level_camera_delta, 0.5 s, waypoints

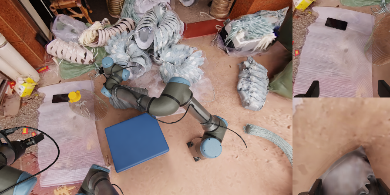R -281 1106 521, -10 99 -8, 70 12 71, 80. L -544 725 66, -15 88 45, 93 -3 37, 88. Camera 1172, 0 94 35, 100 0 0

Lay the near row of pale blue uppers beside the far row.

R541336492531496555460
